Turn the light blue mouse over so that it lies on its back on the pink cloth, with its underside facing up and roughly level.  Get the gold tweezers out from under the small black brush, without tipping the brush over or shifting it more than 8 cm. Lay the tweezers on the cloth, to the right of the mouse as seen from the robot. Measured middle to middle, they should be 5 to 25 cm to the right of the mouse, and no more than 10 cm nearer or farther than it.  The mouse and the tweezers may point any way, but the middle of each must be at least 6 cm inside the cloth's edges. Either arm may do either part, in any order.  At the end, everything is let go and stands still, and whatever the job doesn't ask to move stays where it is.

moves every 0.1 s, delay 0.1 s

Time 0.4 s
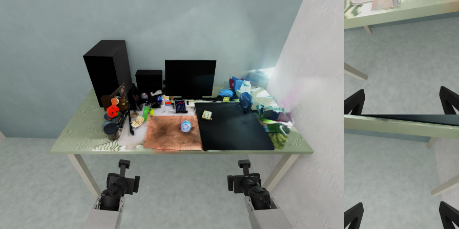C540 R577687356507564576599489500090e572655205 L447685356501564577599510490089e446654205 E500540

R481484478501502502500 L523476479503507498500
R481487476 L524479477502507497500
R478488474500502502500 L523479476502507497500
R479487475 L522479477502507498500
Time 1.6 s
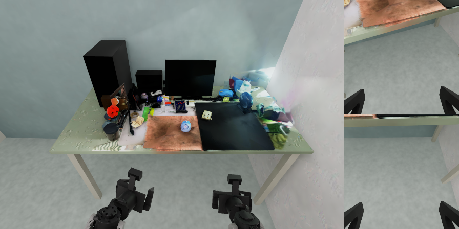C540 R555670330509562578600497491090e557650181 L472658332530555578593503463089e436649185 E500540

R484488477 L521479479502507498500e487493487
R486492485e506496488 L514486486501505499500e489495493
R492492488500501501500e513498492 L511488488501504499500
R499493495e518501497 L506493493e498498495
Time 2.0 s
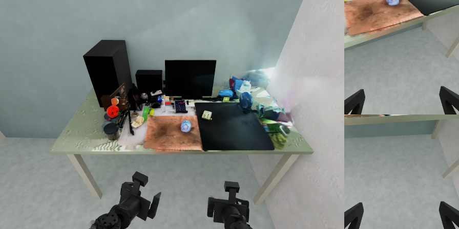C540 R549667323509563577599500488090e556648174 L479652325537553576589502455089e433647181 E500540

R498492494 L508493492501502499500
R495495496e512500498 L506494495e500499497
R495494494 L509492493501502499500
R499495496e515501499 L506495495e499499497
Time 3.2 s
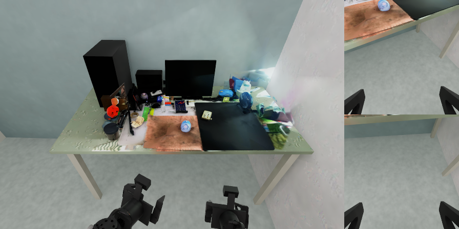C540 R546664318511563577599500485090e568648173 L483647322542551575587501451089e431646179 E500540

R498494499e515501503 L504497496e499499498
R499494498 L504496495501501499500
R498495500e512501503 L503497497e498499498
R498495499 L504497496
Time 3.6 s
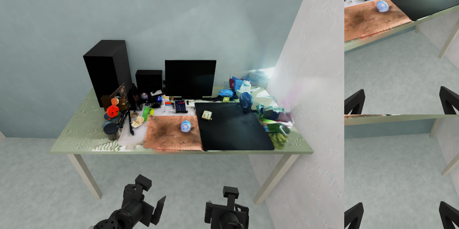C540 R545664317511563577599500486090e571648173 L483647320542550575587500451089e430646179 E500540

R499495500 L504497497
R501495500 L503497498
R500496501 L502498499
R500496500 L502498499
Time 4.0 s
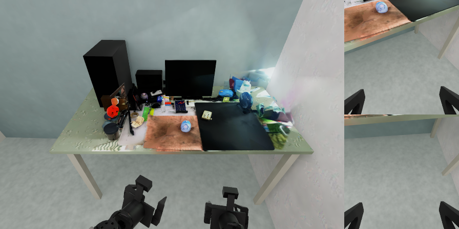C540 R545663317510563577599500486090e572648174 L484646320543550575587500451089e430645178 E500540

R500497500 L502498499
R500497500 L502498499
R500498500 L502499499
R501498501
hold
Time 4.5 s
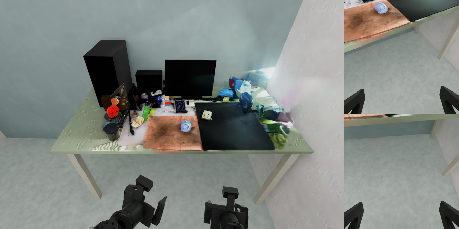C540 R545663317511562577599500486090e573648174 L485646320543550575587500450089e430645178 E500540

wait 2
B505501499
B510503499
B514504500
B518505500
B519505500
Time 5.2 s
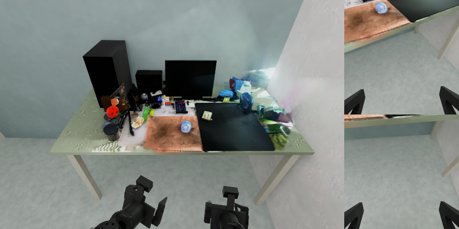C540 R545663318511562578599500486090e572648175 L484646321543550575587500450089e430645179 E500540

B520506500
B520506500
B520506500
B519506500
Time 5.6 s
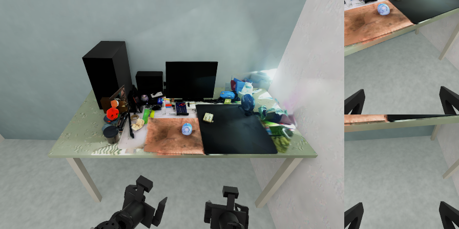C540 R545661317511562578599500486090e571647173 L485645320544550575586500450089e429644178 E500540

B519506500
B519506500
B519506500
B520506500
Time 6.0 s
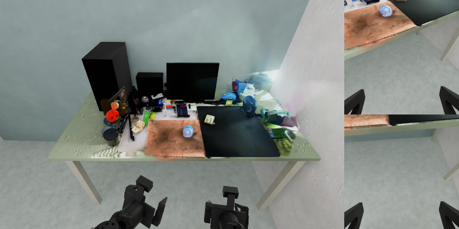C539 R545660321511562578599500486090e572645177 L485644323543550575587500450089e430643182 E500540

B520506500
B520506500
B520506500
B519506500
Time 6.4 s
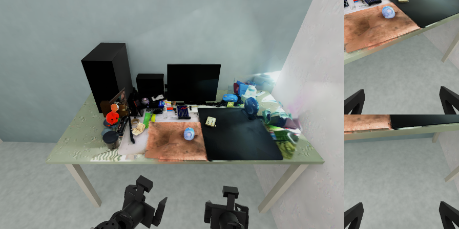C540 R547662317511562578599500486090e575648173 L487646319543550575587500450089e432645177 E500540

B519506499
B519506500
B519506500
B520506500
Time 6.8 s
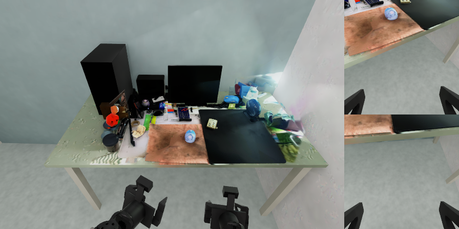C540 R549661318510562578599500488090e579647175 L489645320542550576587500451089e436644178 E500540

B520505500
B520505500
B520506500
B519506500
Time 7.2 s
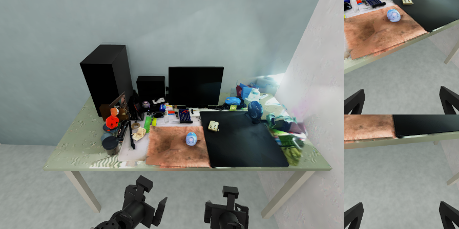C540 R545660315510562578599500487090e574645172 L485643317542550576587500451089e432643175 E500540

B519506500
B519506500
B519506500
B520506500
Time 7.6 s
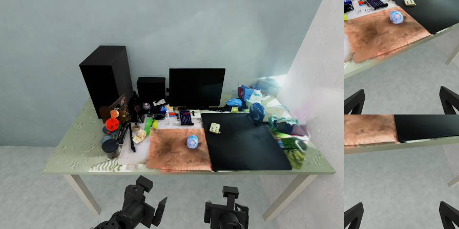C539 R547661319511562578599500487090e575647175 L487645321543550575587500451089e433644179 E500540

B520506500
B520506500
B519506500
B519506500
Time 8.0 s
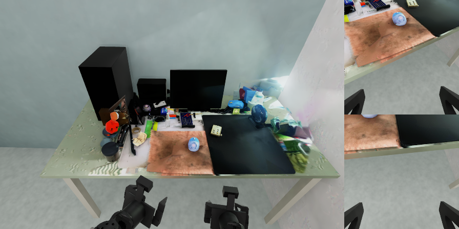C540 R547662318510562578599500487090e575648175 L486646321543550575587500451089e433645179 E500540

B519506500
B519506500
B520506500
B520506500
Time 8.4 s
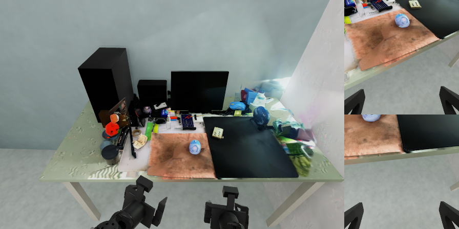C539 R546657317510562578599500487090e575643173 L486641319543550575587500451089e432640177 E500540

B520506500
B520506500
B519506500
B519505500
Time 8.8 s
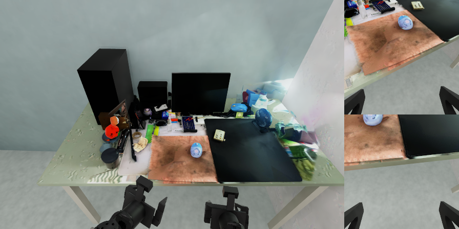C540 R546663319509562578599500488090e577649176 L486647320541550576588500452089e434646177 E500540

B519505500
B519505500
B520506500
B520506500
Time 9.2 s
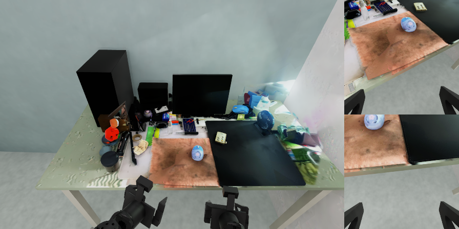C540 R547662319509562578599500488090e578648177 L487646321541550576588500452089e435645178 E500540

B520506500
B520506500
B519506500
B519506500
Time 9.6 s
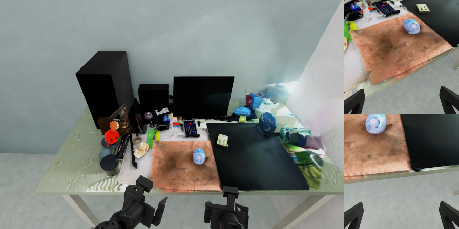C540 R548662322511562578599500487090e576647179 L487645324543550575587500450089e433644183 E500540

B519506500
B519506500
B520506500
B520506500
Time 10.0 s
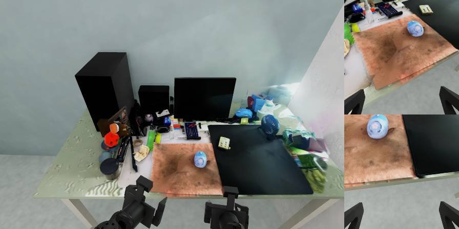C541 R547663318510562578599500487090e576649175 L486647320542550576587500451089e433646178 E500540

B520506500
B520506500
B519506500
B519506500
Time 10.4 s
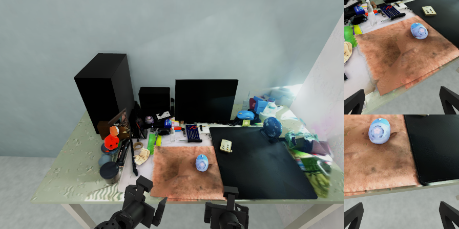C540 R546664318510562578599500487090e575650174 L486648320542550576587500451089e432647178 E500540

B519506500
B520506500
B520506500
B520506500
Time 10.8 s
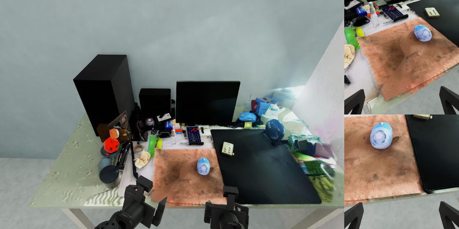C540 R546662320510562578599500487090e575648176 L486646321542550576587500451089e433645179 E500540

B520506500
B519506500
B519506500
B519506500
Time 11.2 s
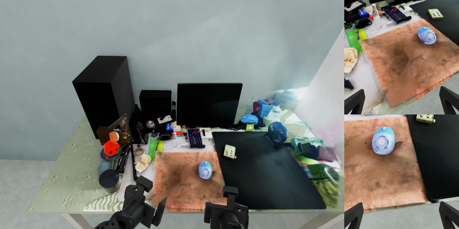C540 R548666317511562578599500487090e576651173 L488649319543550575587500450089e433648177 E500540

B519506500
B520506500
B520506500
B520506500
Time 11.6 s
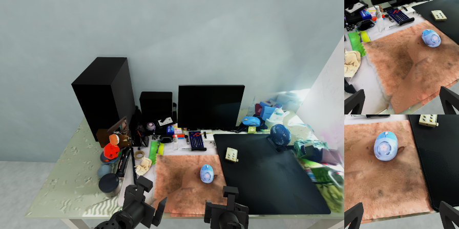C540 R547661318510562578599500487090e575647174 L486645320543550575587500451089e433644178 E500540

B520505500
B519505500
B519506500
B519506500
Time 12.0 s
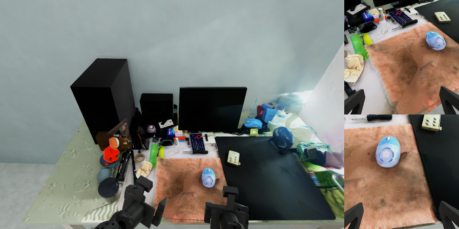C540 R545663318510562578599500487090e574648175 L485646320542550576587500451089e432646178 E500540

B519506500
B520506500
B520506500
B520506500
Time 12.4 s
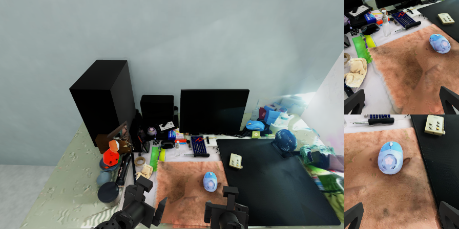C540 R547662316511562578599500486090e575648173 L487646319543550575587500450089e432645177 E500540

B520506500
B519506500
B519506500
B519506500
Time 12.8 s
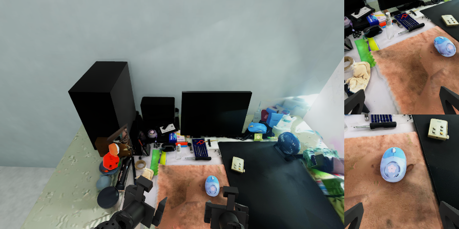C540 R548663315510562578599500488090e578648172 L488646317542550576587500451089e435646175 E500540

B519506500
B520506500
B520506500
B520506500
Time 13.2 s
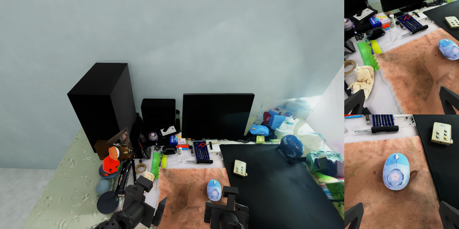C540 R544664319510562578599500487090e573650176 L484648321542550576587500451089e430647179 E500540

B520506500
B519506500
B514504500
B509503500
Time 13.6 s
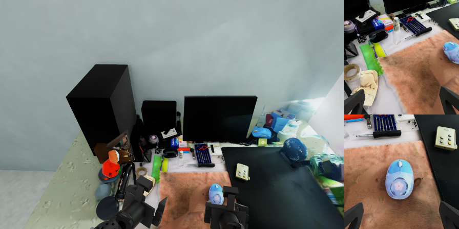C540 R547663318510562578599500487090e576649174 L487647321543550575587500451089e433646178 E500540

B505502500
hold
hold
hold
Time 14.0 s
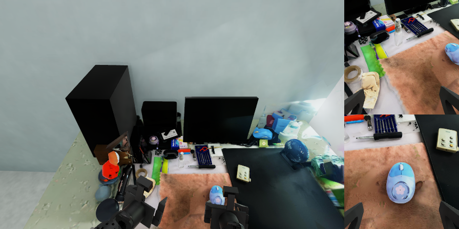C540 R548663317510562578599500487090e576649174 L487647319543550575587500451089e433646177 E500544

hold
E501595
E501595
E500551
E500507
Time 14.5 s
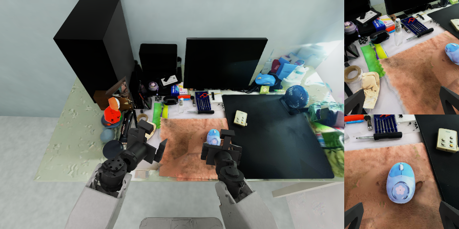C557 R546658315512562577599500485090e572644171 L486642318544550575586500449089e430641177 E500558

hold
hold
R500511506496502501500
R501523513493504502500
R500527520491505503500
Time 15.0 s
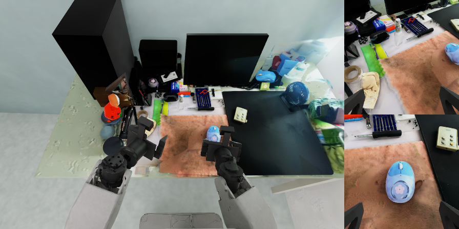C558 R547662316513566574599500483090e570644174 L486641318544550575586500449089e430640177 E500559

R500524519492504503500
R499518517493503502500
R499511510496502501500
R500509509
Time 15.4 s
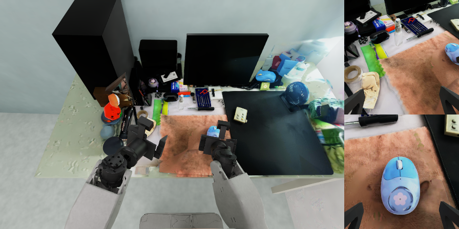C558 R547670322514573567598500479090e562646181 L486641318544550575586500449089e430640177 E500559

R501510508
R502510508
R501505506
R501503506
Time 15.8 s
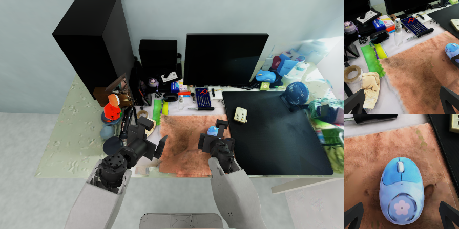C558 R547673325514573567598501478090e562647183 L486641318544550575586500449089e430640177 E500559

R501504506e509502507
R502506507e510502508
R504505507
R502505507
